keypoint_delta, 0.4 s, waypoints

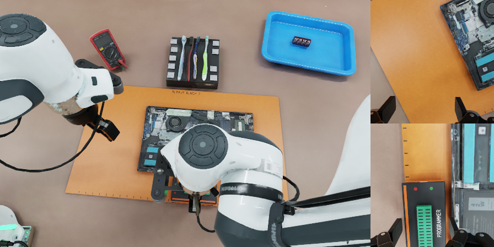R 26 671 122, 0 100 0, 8 0 100, 73. L -233 587 260, 0 100 1, 87 0 -49, 87. Camera 709, 0 90 43, 100 0 0

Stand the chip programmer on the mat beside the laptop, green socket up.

R502437499499499484501500514 L500500500504500497497500502
